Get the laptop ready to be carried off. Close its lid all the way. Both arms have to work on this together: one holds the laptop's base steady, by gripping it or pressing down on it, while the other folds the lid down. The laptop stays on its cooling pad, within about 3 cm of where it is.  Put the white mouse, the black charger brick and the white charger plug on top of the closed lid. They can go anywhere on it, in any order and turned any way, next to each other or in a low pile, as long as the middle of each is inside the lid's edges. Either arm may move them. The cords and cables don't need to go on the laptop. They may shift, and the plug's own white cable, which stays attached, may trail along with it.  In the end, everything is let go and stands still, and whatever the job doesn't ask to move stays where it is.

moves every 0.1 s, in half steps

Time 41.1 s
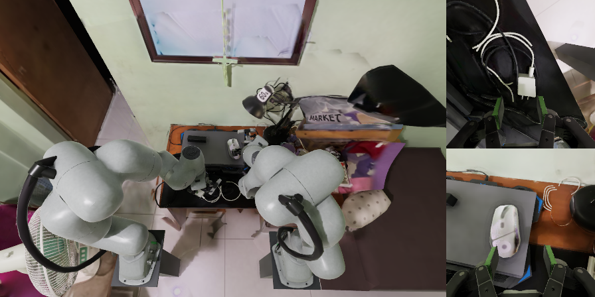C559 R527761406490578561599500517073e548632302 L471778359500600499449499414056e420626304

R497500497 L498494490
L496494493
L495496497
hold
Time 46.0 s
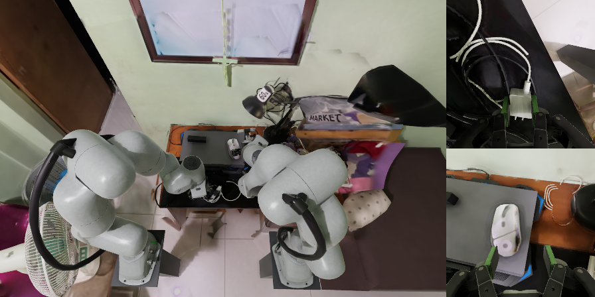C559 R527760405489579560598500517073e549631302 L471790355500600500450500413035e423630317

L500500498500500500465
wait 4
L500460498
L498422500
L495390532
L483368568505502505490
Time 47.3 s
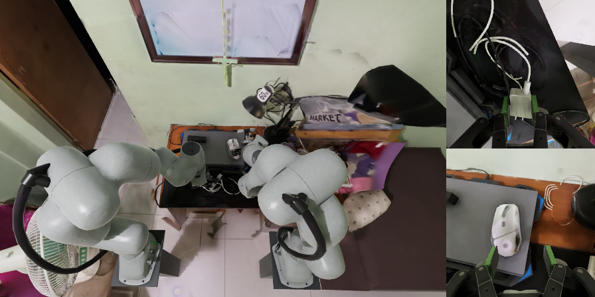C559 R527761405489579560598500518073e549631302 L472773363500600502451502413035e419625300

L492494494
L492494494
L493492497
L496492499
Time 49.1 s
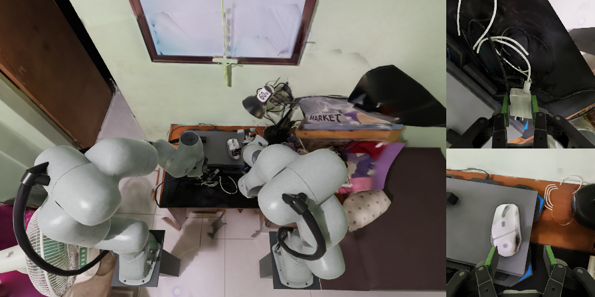C559 R527761405489579560598500517073e549631302 L470769374500600502435502424035e418625303

L515520591494532499490
L514522597496536501490
L511522586496530501490
L511522592496532501490
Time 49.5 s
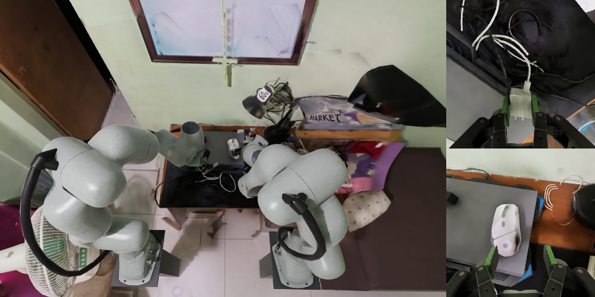C559 R527761405489579560598500517073e549631302 L471769385501600501424501435035e418627312

L510522598496536501490
L509522586497532503490
L508524588498530502490
L507526585498530502490
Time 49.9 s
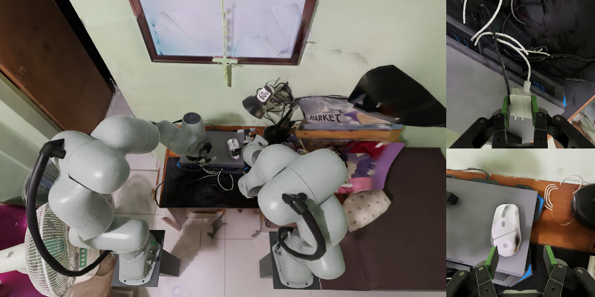C559 R527761405489579560598500517073e549631302 L472768396501600501414501448035e417630320

L506526581498528502490
L503526569498522502490
L503536557498516502490
L500544545498512502490
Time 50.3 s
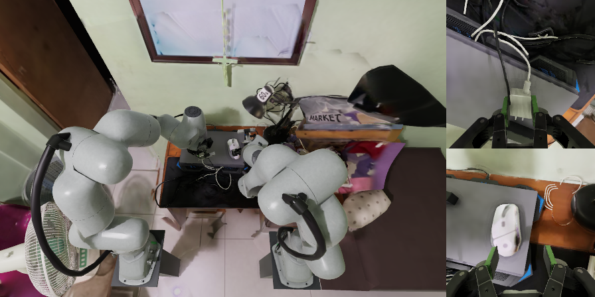C559 R527761405489579560598500517073e549631302 L473768403501600501409501458035e417632326

L500550537498510502490
L500550535498510502490
L499548533498508502490
L501542531500506502490
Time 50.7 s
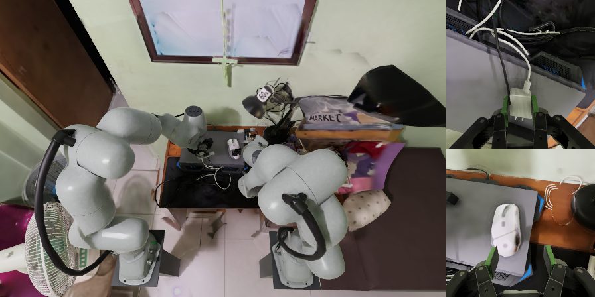C559 R527761405489579560598500517073e549631302 L473772405501600500408501461035e417634329

L500542527
L500544525
L501544522
L503540522
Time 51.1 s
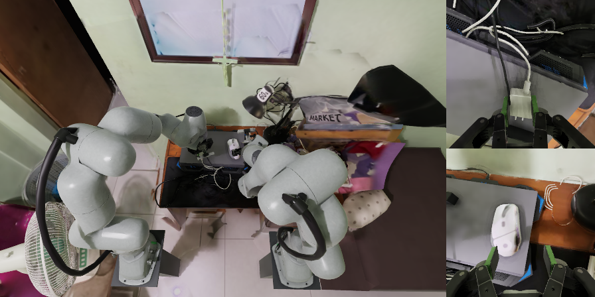C559 R527761405489579560598500517073e549631302 L472773406500600499408500462035e417635331

L505536521
L505532521
L505530521
L504528518
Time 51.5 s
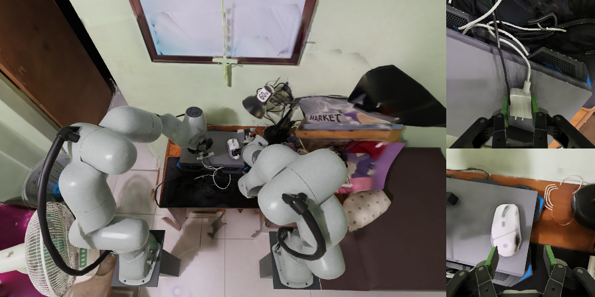C559 R527761405489579560598500517073e549631302 L472776407500600500407500463035e417637333

L507522511
L505514505
L504502501
hold
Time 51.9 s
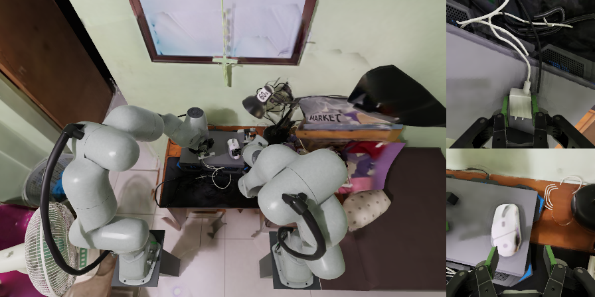C559 R527761405489579560598500517073e549631302 L473778409500600500407500463035e417638336

L497500495
L497500495
L497500495
L497500495
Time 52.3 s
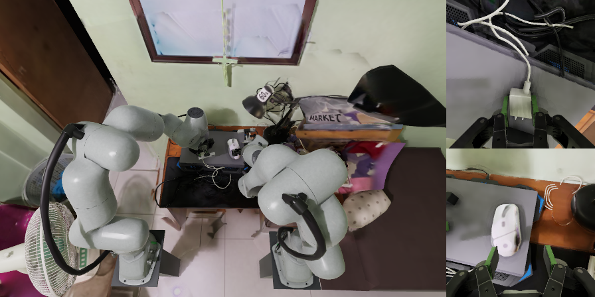C559 R527761405489579560598500517073e549631302 L473778409500600500407500462035e417639336

L497500495
L497500495498500500521
L497500495498500500521
L497500495498500500521
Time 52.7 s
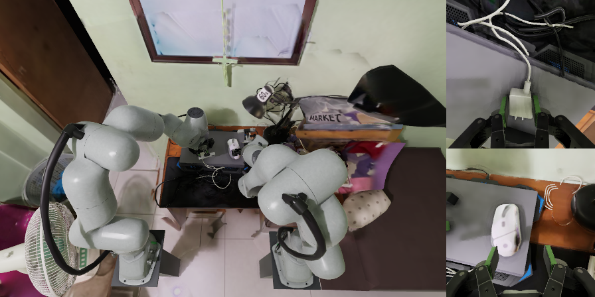C559 R527761405489579560598500517073e549631302 L473778409500600500407500462046e417639336

L497500495498500500516
L497498497
L497496497
L498496498
L498496498
L498496498
L498496498
L498496500
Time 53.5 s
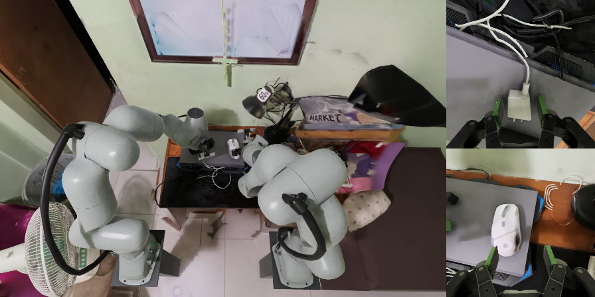C559 R527761405489579560598500517073e549631302 L473778408500600500407500462056e417638336

L498496500
L500462500
L500426500
L485396495
L470376493
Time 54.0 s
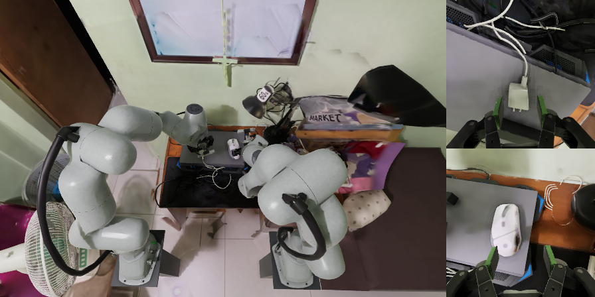C559 R527761405489579560598500517073e549631302 L472770408500600499408500461056e416635331

L444374486
L423380477
L409390470
L404394465
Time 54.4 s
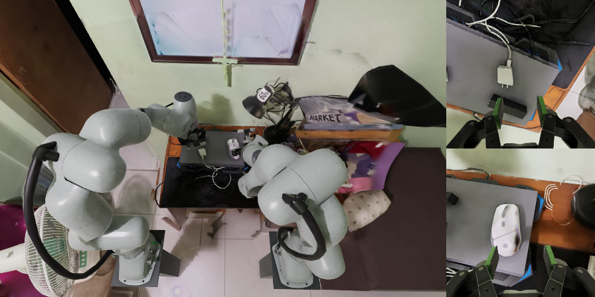C559 R527761405489579560598500517073e549631302 L462753407500600498408500462056e415628317

L432426471
L460456478
L487484487
L498500492
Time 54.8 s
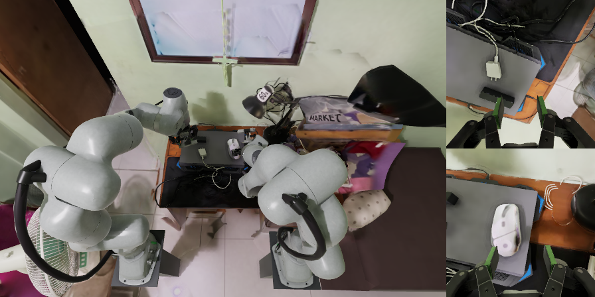C559 R527761405489579560598500517073e549631302 L455745404499600499408499462056e414625306

L502504498
hold
L503498505
L502496508
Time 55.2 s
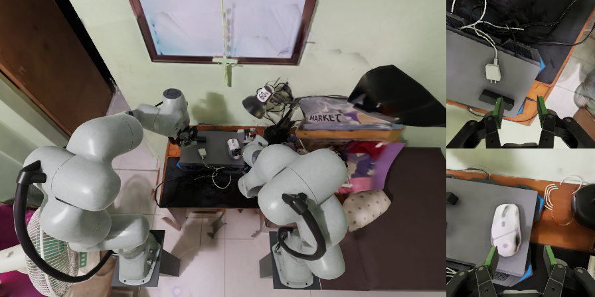C559 R527761405489579560598500517073e549631302 L455746403500600499407499462056e414625306

L502496508
L501498506
L501498504
hold
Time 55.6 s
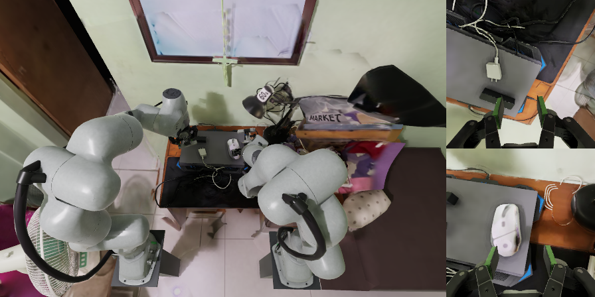C559 R527761405489579560598500517073e549631302 L455745404500600499407500462056e414625306

hold
hold
hold
hold
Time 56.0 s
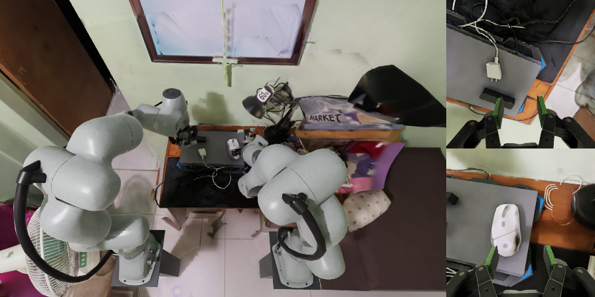C559 R527761405489579560598500517073e549631302 L455745404500600499407500462056e414625306

hold
hold
hold
hold
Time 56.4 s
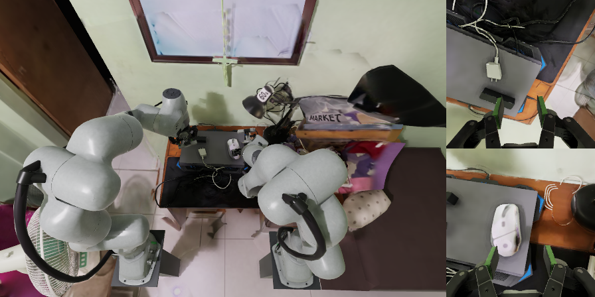C559 R527761405489579560598500517073e549631302 L455745404500600499407500462056e414625306

hold
hold
hold
hold
